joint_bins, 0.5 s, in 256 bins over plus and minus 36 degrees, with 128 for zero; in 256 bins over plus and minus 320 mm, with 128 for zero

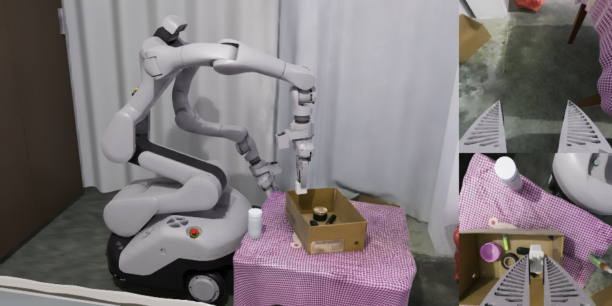R joints 57 -26 -130 -64 -49 66 12, 566 -205 169, 5 1 -100, -39 92 -1, 26. L joints 67 1 1 -102 1 55 0, 433 230 -143, 50 1 -86, -2 -100 -2, 119. Base. Camera 683 -1845 878, -22 91 -34, 97 24 0

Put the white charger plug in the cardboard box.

129 133 112 131 85 116 77 40 128 128 128 128 128 128 128 252 128 128 128
